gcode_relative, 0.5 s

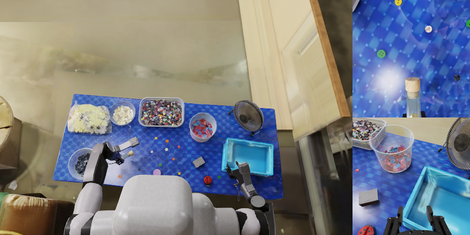R 250 -333 156, 77 21 -61, 27 -96 0, 42. L 318 274 46, 6 -10 -99, -89 -46 -1, 25. Camera 58 -22 1419, 34 -2 -94, -2 -100 1

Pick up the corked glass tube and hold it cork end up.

T1 G91 G1 X0.0 Y0.0 Z0.0 A0.0 B0.0 C0.0 S42.1
T2 G91 G1 X-1.3 Y-0.3 Z3.0 A0.0 B0.1 C0.1 S0.0
